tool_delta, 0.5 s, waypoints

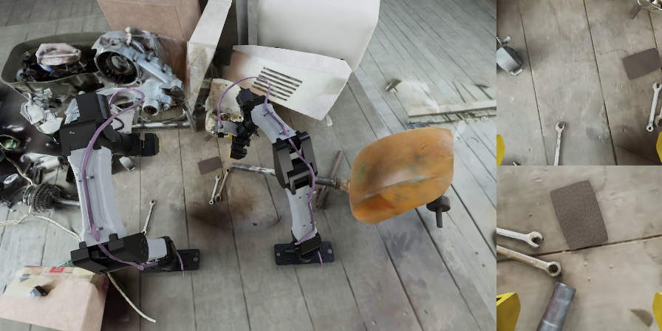R -79 814 532, -53 84 -8, -6 5 100, 85. L -340 621 406, -1 88 47, 100 -1 3, 94. Camera 932, -2 88 48, 100 2 0

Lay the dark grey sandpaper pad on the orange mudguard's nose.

R534502572516512472499
